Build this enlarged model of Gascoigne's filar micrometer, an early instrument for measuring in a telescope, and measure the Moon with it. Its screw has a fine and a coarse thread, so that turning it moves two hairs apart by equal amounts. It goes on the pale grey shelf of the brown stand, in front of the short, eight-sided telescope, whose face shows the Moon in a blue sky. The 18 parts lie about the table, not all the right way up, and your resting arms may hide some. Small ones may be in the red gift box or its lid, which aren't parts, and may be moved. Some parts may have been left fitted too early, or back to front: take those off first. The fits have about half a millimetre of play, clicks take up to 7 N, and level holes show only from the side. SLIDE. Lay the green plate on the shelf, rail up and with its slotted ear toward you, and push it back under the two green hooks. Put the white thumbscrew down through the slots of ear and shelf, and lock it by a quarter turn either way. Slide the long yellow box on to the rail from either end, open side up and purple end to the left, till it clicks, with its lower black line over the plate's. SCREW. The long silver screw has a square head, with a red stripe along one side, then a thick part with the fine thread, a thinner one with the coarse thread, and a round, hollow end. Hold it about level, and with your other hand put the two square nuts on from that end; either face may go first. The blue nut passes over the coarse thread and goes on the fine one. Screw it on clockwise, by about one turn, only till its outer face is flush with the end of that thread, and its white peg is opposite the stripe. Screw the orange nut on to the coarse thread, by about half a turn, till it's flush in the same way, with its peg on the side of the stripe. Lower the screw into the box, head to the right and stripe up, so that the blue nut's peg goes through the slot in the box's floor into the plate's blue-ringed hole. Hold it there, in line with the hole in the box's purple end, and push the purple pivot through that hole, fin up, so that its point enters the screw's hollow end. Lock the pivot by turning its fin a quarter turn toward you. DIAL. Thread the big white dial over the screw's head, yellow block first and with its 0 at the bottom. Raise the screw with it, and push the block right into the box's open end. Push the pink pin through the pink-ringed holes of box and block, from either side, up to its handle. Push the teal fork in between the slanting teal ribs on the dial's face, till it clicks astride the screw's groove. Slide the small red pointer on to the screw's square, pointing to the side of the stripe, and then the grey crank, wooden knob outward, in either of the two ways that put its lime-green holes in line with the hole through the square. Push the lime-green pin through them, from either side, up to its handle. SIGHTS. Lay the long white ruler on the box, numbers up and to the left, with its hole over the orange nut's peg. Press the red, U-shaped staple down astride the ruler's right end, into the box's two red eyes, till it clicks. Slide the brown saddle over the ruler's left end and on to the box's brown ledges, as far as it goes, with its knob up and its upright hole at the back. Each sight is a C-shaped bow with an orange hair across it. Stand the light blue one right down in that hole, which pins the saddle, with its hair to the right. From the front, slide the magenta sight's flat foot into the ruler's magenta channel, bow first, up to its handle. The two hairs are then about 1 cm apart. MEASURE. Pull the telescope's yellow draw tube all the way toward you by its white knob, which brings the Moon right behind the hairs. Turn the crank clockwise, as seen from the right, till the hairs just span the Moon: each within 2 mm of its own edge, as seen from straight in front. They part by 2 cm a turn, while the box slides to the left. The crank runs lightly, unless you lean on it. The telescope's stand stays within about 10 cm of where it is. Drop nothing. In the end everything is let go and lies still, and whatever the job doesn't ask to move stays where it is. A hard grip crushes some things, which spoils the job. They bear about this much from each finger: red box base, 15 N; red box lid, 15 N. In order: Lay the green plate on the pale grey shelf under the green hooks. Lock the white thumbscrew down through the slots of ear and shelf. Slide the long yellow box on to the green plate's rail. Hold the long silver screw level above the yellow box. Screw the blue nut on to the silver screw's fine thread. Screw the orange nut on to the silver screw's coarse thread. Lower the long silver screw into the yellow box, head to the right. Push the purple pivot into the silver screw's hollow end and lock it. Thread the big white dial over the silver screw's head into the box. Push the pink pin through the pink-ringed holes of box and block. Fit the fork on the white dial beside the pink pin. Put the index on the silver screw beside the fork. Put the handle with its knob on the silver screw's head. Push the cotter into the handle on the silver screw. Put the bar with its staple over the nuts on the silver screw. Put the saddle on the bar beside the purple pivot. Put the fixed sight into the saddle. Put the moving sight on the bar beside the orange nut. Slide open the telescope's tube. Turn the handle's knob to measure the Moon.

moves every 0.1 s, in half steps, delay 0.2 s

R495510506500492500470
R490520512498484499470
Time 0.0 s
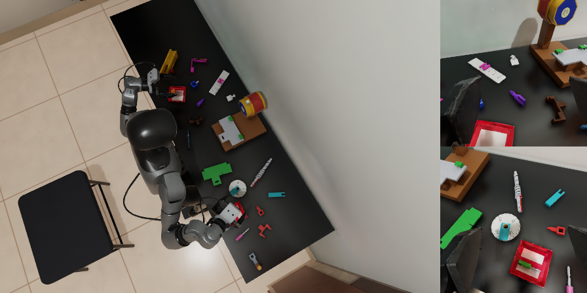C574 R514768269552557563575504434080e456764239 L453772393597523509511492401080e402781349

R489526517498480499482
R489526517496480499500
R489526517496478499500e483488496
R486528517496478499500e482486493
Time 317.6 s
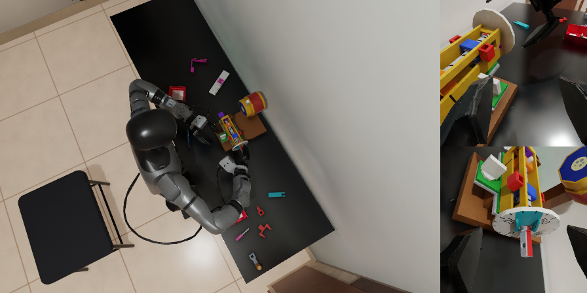C574 R518787326496539592561428533079e498747252 L494788339575530442439499421060e418760385

R506496477503508505500 L500502518
R502502473502510507500 L504498511
R501504467502514510500 L505498509
R500500472504512511500 L505498509
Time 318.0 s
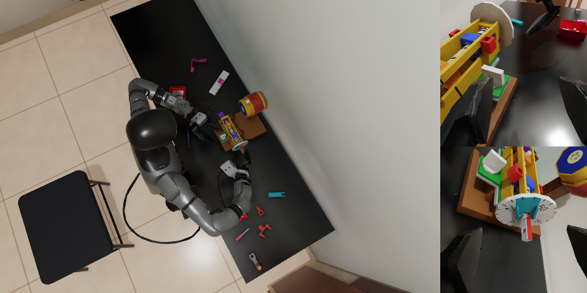C574 R519787322498539592564429531079e497746250 L492789341572530437434499425060e418759385

R500502469504514511500 L505498509
R499502473504512508500 L504498508
R500506472502512510500 L502498504
R497506472504512511500
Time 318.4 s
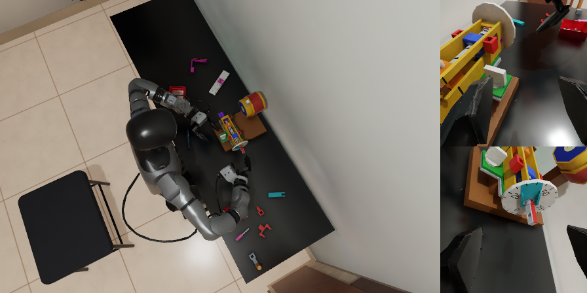C574 R519788316503538592569432526079e494744247 L493789342572530437434500425060e418758385

R499508466503514513500
R499508463501516511500
R501508464501516511500
R500508469502516510500
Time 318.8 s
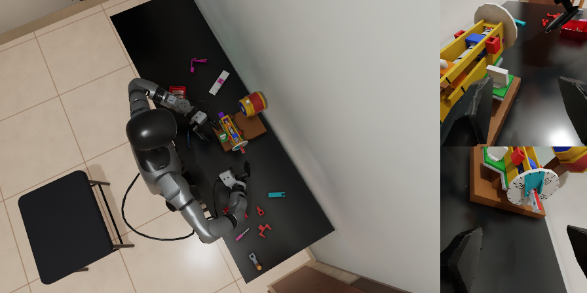C574 R519789311507537592574436520079e492743245 L493789342572530438435500424060e417758385

R498506470502514510500
R497508466501516511500
R496508463501516511500
R496510463503516513500
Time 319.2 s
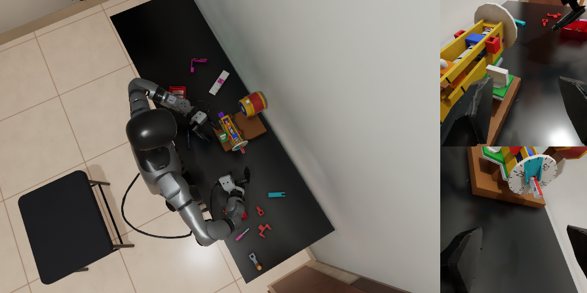C574 R519790306513537592578439514079e490742243 L493789342572530438435500424060e417758385

R498510465501516511500e483500489
R499510466501514511500
R502504466501514508500
R504502467502514507500
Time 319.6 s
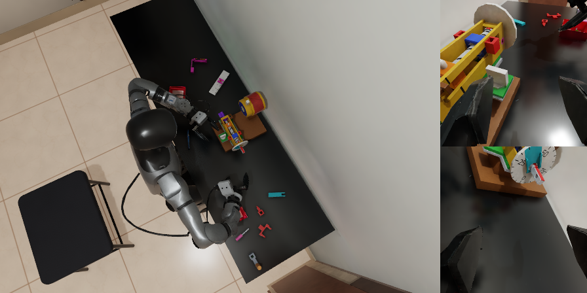C574 R517791300518538591583444507079e488741241 L493789342572530437434500424060e417758385

R500510462500516510500
R499512460501516511500
R499512458500518513500
R498510462500516510500
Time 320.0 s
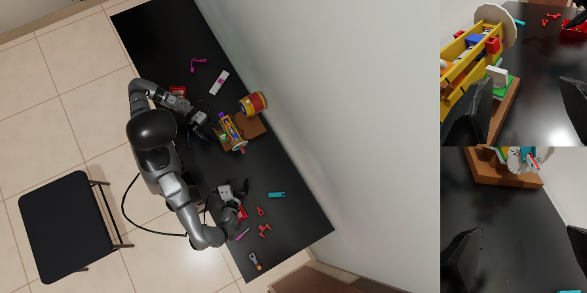C574 R517792295523538590585447500079e486740240 L493789342572530437434500424060e417758385

R498512462500516510500
R496514461500516510500
R497514456498516512500
R497514456498516512500
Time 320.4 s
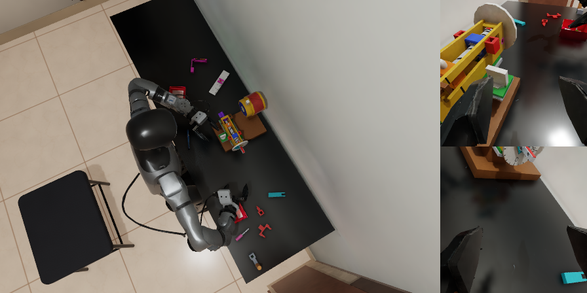C574 R517792290528538588587452493079e485740239 L493789342572530437434500424060e417758385

R497514456498516512500
R494514459498514512500
R493514458498516512500
R493514458498516512500
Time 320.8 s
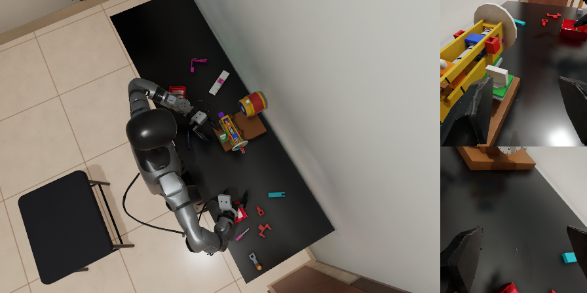C574 R517794285533539586589456486079e484740238 L493789342572530437434500424060e417758385

R493516455499516514500
R495514455497516513500
R491516454499516514500
R490516458498514512500
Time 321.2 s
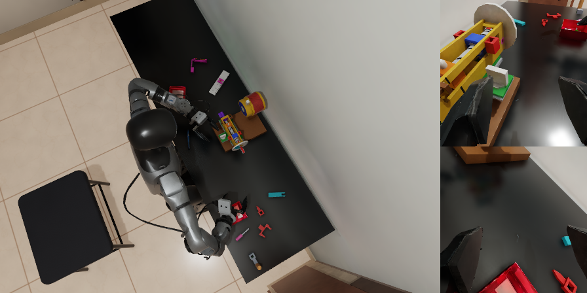C574 R517795279538540584589461478079e483740238 L493789342572530437434500424060e417758385

R491516457498516512500
R491518457498516512500
R490518456499516514500
R490518453497516513500
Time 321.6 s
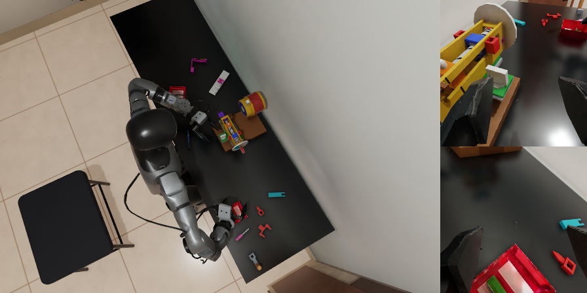C574 R516796274542541581589466471079e481740237 L493789342572530437434500424060e417758385

R490516453497516513500
R489516457497514513500
R489516457497514513500
R488518454497516513500e478506489
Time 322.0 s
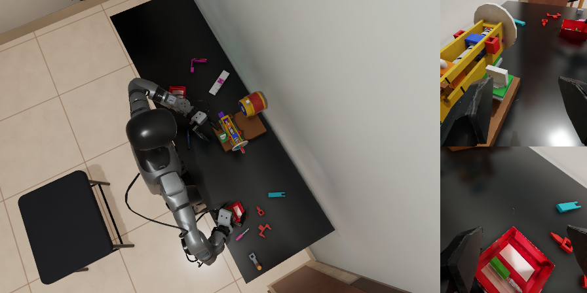C574 R516797268546543578589471464079e480741236 L493789342572530437434500424060e417758385

R488518451497516513500e475506490
R494514454497516510500
R499512458498516509500
R493514458497516510500
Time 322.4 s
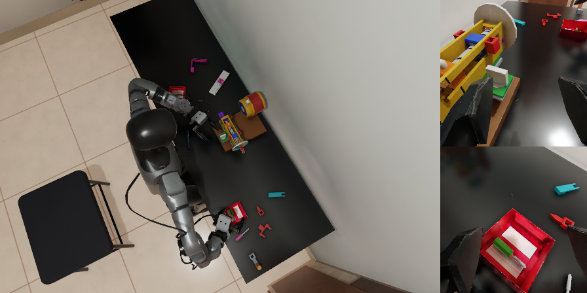C574 R515799263549546574587477457079e477742235 L493789342572530437434500424060e417758385

R488516454497516513500
R488516451496516515500
R488518449496516515500
R486518450496516515500
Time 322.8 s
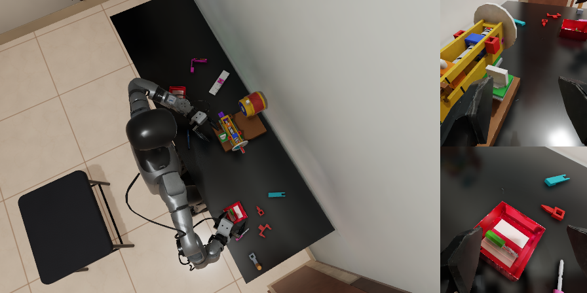C574 R516799257553547571584481449079e475743235 L493789342572530437434500424060e417758385

R486518450496516512500
R487518453496516512500
R487518453496516512500
R485518452496516515500
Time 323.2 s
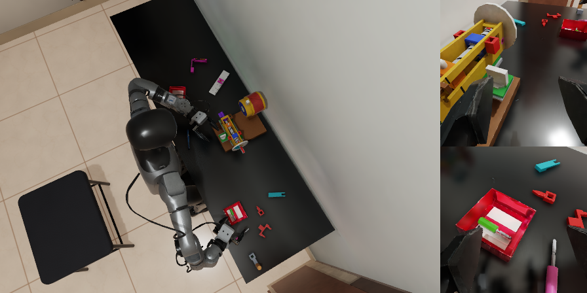C574 R516800252556549567581485443079e474744234 L493789342572530437434500424060e417758385

R484518450496516515500
R485516452496516515500
R484516453494514513500
R484514456494512513500e477502494
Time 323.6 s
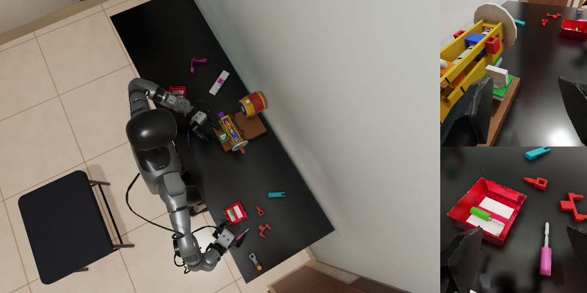C574 R515802247559551563577490437079e472744234 L493789342572530437434500424060e417758385

R483514460494512511500e475502493
R487512466495508509500
R489512473495506509500
R484514469496508512500
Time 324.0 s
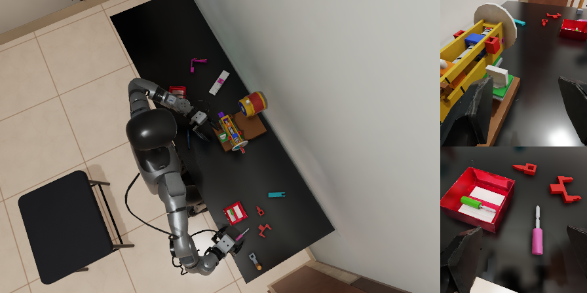C574 R515803242561554559573493432079e470745233 L493789342572530437434500424060e417758385

R485510467495510509500
R484510466495510509500
R482512468495508509500
R483512470495508509500
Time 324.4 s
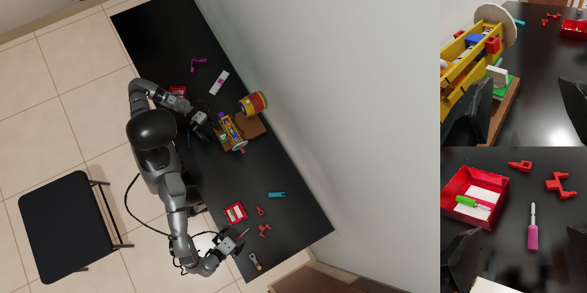C574 R515803239561555557570495429079e469745233 L493789342572530437434500424060e417758385

R483512470495508509500e480502496
R484510472494508508500e480502496
R483512473492504509500
R486510476494504508500
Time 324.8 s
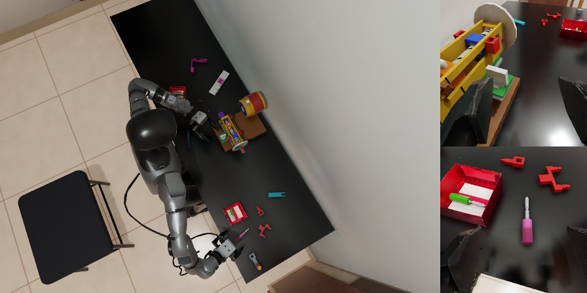C574 R515804237562555555568497427079e468746233 L493789342572530437434500424060e417758385

R482512475495506509500
R481512476495506509500
R483510473495506509500
R483510470495508509500
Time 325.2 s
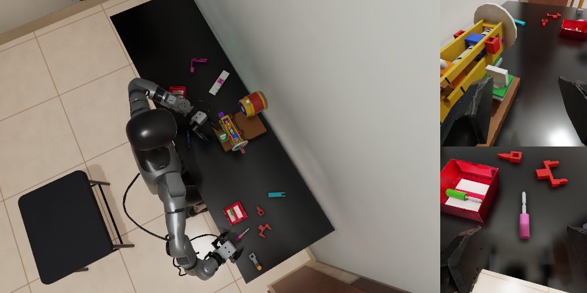C574 R515804236562557554567497426079e467746233 L493789342572530437434500424060e417758385

R483510470495508509500
R483508476496506507500
R484508479495506506500
R484508482496504505500e484502497
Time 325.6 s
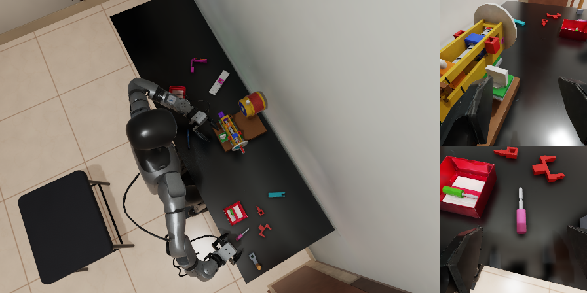C574 R515805234562558553566499425079e467747233 L493789342572530437434500424060e417758385

R485508483496504505500e486502499
R483508483495502506500
R483508483492500506500
R484506487495500506500
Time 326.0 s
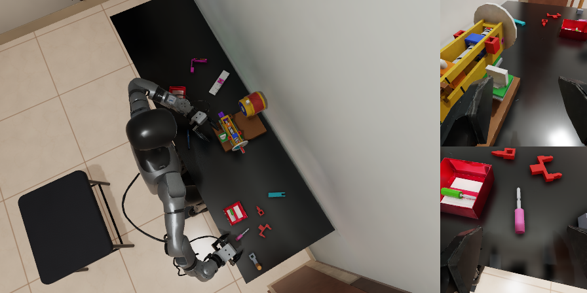C574 R515805233563557552564499423079e466747233 L493789342572530437434500424060e417758385

R494502492
R495502496
hold
hold
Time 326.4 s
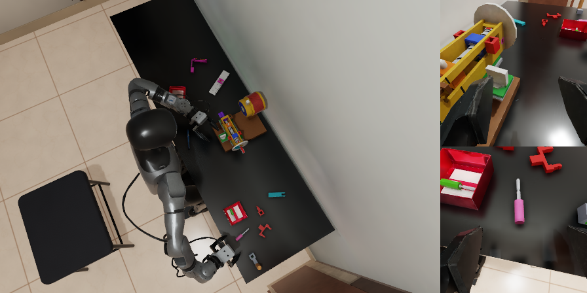C574 R513806232561560551564499423079e465747233 L493789342572530437434500424060e417758385

hold
hold
hold
R503508503500502500460
R506514508500502500460
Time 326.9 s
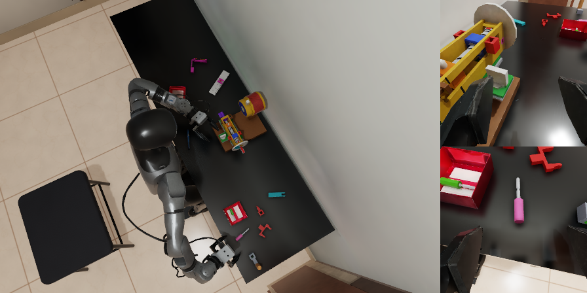C574 R513806232561561551564499424079e465747233 L493789342572530437434500424060e417758385

R506514508500500500460
R505514507500500500480
R506514505500500500492
R505514507
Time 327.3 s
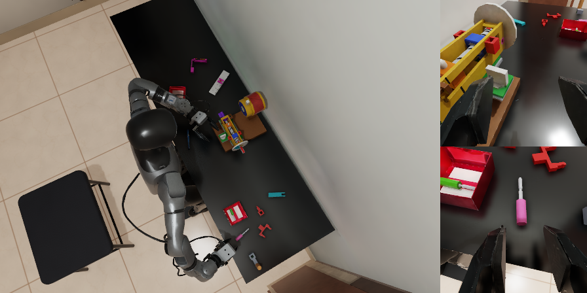C574 R514808233561560551565500424027e466749233 L493789342572530437434500424060e417758385

R506514505
R506512505
R508512506
R505510507
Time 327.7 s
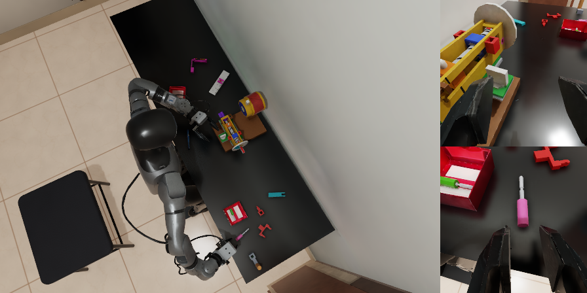C574 R514810234561560552565500424027e466750234 L493789342572530437434500424060e417758385

R505510507
R506508505
R508508506
R506508505
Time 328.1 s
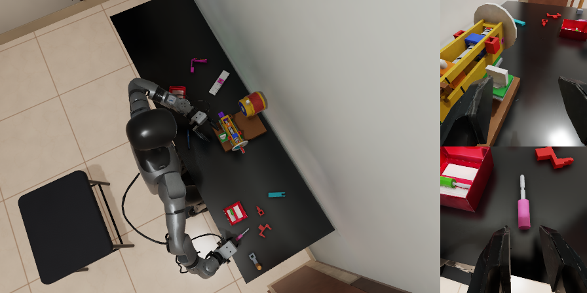C574 R515811235561560552565500424027e466752234 L493789342572530437434500424060e417758385

R506508505
R508508506
R508506506
R508506506
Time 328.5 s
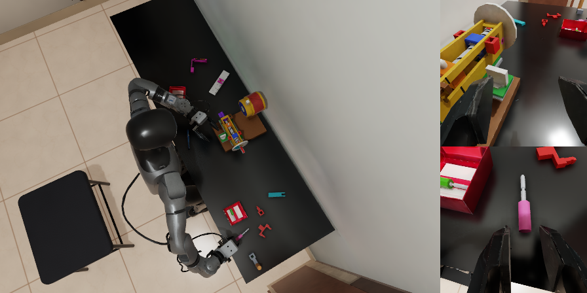C574 R516813236561560552565500424027e467753234 L493789342572530437434500424060e417758385

R508506506
R508508506
R506506505
R505504504
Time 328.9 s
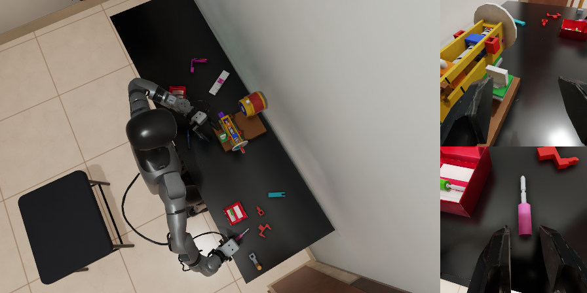C574 R517814237561560552565500424027e468754235 L493789342572530437434500424060e417758385

hold
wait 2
R503498503
hold
R502500501500500500473
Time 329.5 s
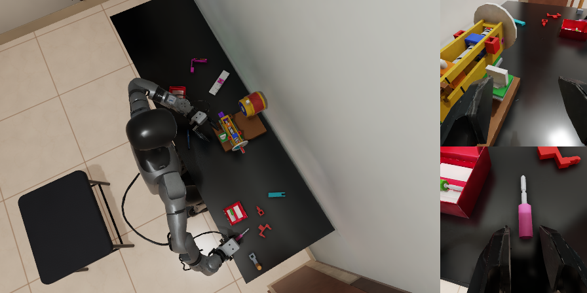C574 R518814237561561551565500424027e468754235 L493789342572530437434500424060e417758385

R501500498500500500473
R501498498500500500487
R501498498500500500489
R500498500500500500489
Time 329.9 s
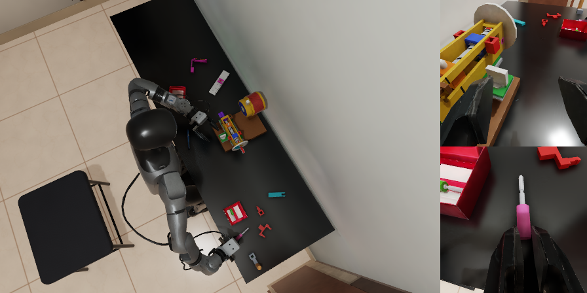C574 R518814237561560551564500424012e468754235 L493789342572530437434500424060e417758385

R500500500500500500489
hold
hold
hold
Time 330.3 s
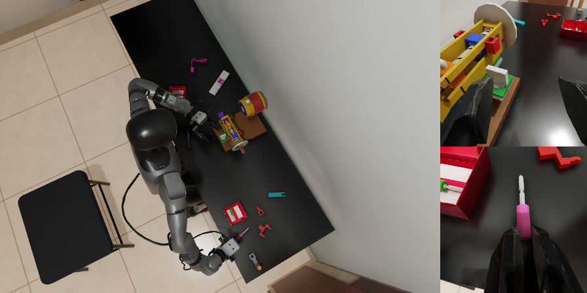C574 R518814237561561551565500424011e468754235 L493789342572530437434500424060e417758385

hold
R500488500
R500476500
R500464503
R506462505
R505462507
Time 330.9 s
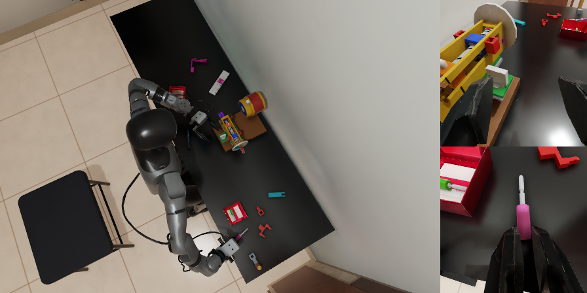C574 R517812236560562551565500424011e468751234 L493789342572530437434500424060e417758385

R505474507
R504476514504502498490
R501478521506502499490
R498474527507502501490
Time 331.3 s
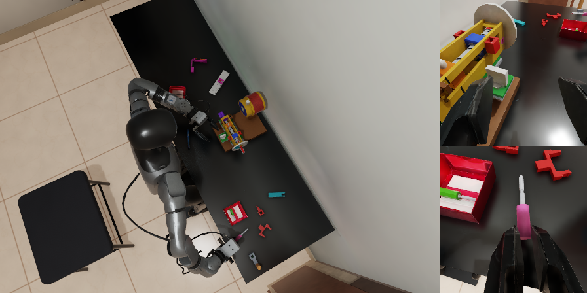C574 R517807237560562551565500424011e468745233 L493789342572530437434500424060e417758385

R499474530510504500490
R500478526508502499490
R500484528507502501490
R498492532509502502490
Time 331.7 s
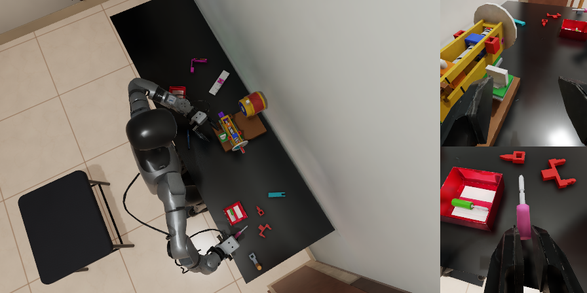C574 R516803241559561552564504423011e469739233 L493789342572530437434500424060e417758385

R495494537509504502490
R492496538510504503490
R492496538509502505490
R490498538509502505490
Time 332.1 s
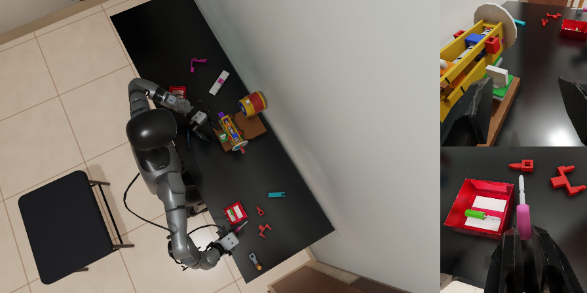C574 R515802245559560553563507422011e470736233 L493789342572530437434500424060e417758385

R490498538509502505490e496490499
R490498531507502504490e493494499
R493498533507500504490
R492498538507500504490
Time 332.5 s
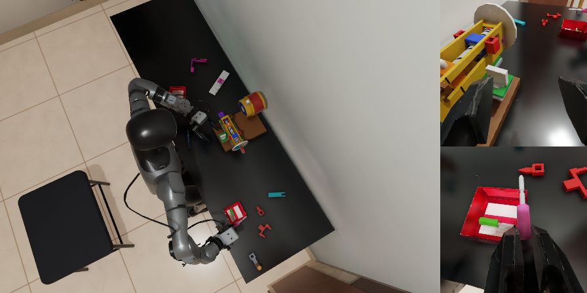C574 R514801250559560554561512421011e471734233 L493789342572530437434500424060e417758385

R488500540509500505490
R487498541509500505490
R487498541511500506490
R486498540511500506490
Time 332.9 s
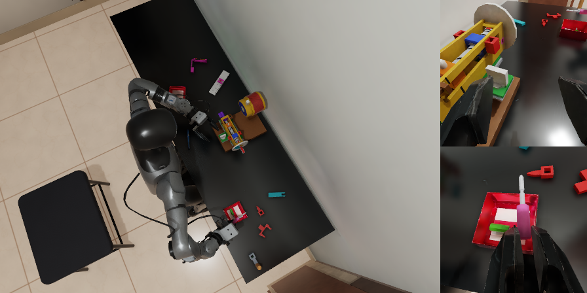C574 R514801255559559555559515421011e471732233 L493789342572530437434500424060e417758385

R486500540511500506490
R485500537508500506490
R485500537508500506490
R486498540509500505490
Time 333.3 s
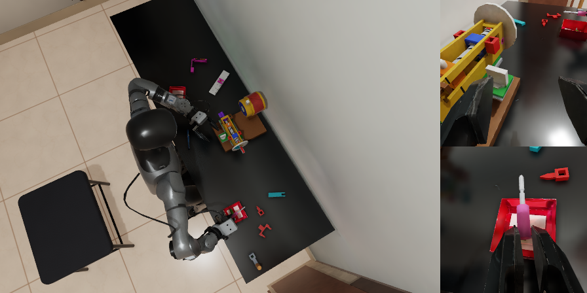C574 R512801260558558557557520421011e472732234 L493789342572530437434500424060e417758385

R484500541511500506490
R486500543511500506490
R486498543511502506490
R483498543509502508490
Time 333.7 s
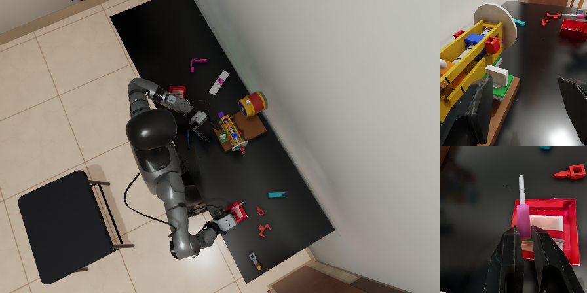C574 R511801265557558558556525421011e472732234 L493789342572530437434500424060e417758385

R483498543511502506490
R486498540511500506490
R486496540511500506490
R484496541511500506490
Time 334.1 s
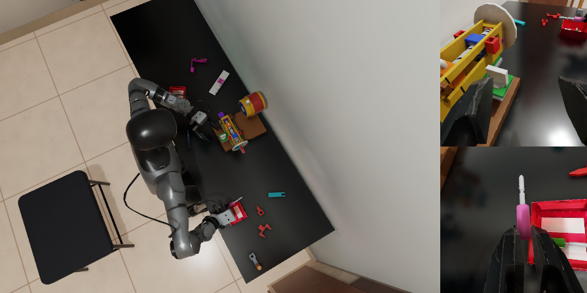C574 R509801271556558559553530421011e473732234 L493789342572530437434500424060e417758385

R485496544511500506490
R483496546511500506490
R483496546511500506490
R483494546512500504490
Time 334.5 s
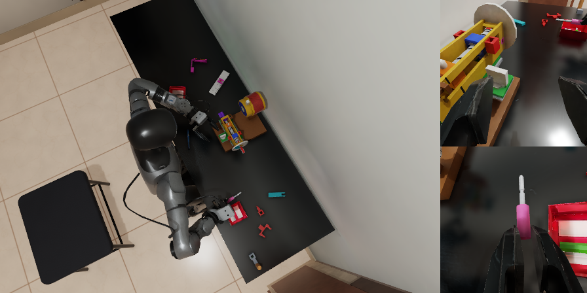C574 R508801277555557561551535421011e472734233 L493789342572530437434500424060e417758385

R483494546512500504490
R484494541511498506490
R484494541511498506490
R485494544512500504490e484522495
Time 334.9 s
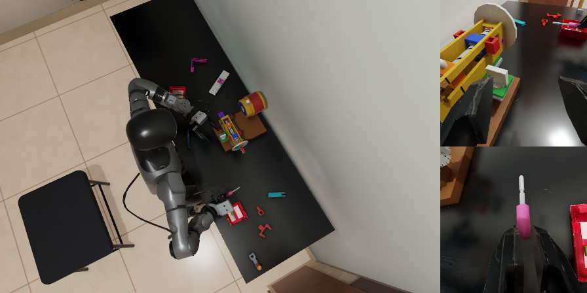C574 R507801282555556562549539422011e471736233 L493789342572530437434500424060e417758385

R483492546512500504490e481526495
R484490549512498504490
R488488550512498504490
R488488550513500503490
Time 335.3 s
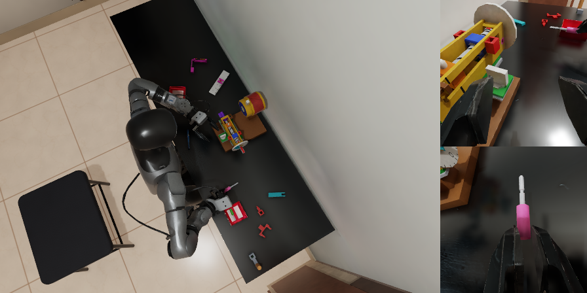C574 R505801287553556564546544423011e469739233 L493789342572530437434500424060e417758385

R485490547512500504490
R484490541510498503490
R483488543510498503490
R485488544512498504490
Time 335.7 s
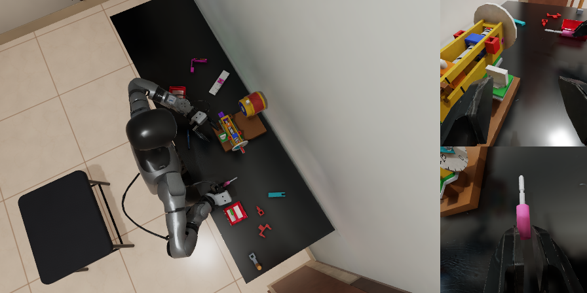C574 R504801293553554565544549424011e468744233 L493789342572530437434500424060e417758385

R484486549513498503490
R485486547513498503490
R484486549512500504490
R485484547512498504490
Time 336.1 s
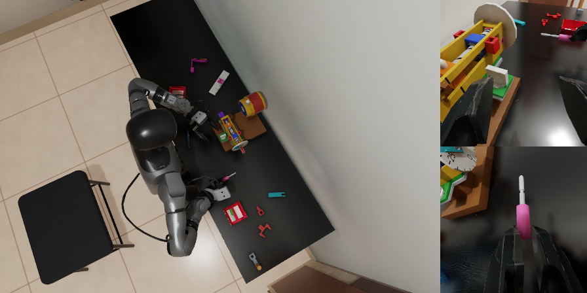C574 R503801299552553567541553426011e468748233 L493789342572530437434500424060e417758385

R484484549513498503490
R484484541512498502490
R486484543513500503490
R486482543513498503490
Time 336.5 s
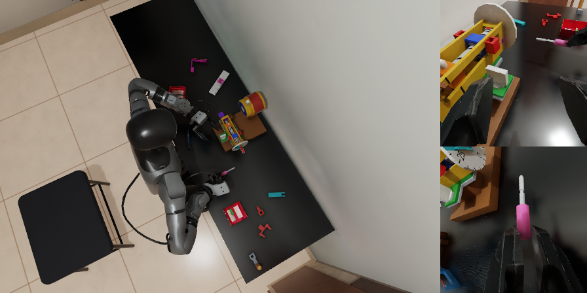C574 R501801304551552568539557427011e467752234 L493789342572530437434500424060e417758385

R486482548513498503490
R485482547513498503490
R485482547513500503490
R485482544512500502490
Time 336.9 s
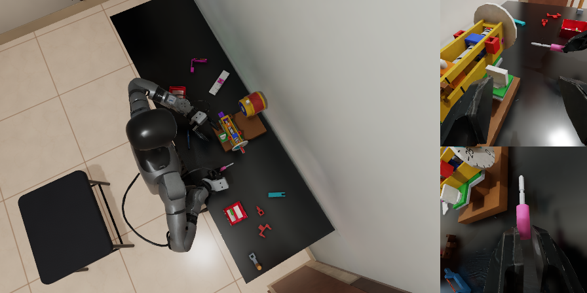C574 R500801309551551570536561429012e466758236 L493789342572530437434500424060e417758385

R486480543512498502490
R487480538513498500490
R489478532511498499490
R496472533511498499490
